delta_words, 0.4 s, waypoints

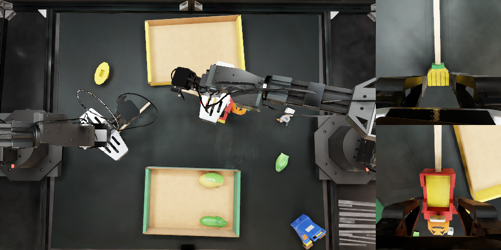R 92 761 124, 14 99 -4, 32 -1 95, 51. L -222 817 25, 3 100 4, 68 1 -74, 28. Camera 847, 0 100 7, 100 0 0

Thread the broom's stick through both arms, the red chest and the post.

R right 0 close 13 L right 24 down 9 near 16 tipaway 1 ccw 10 tipright 1 close 11
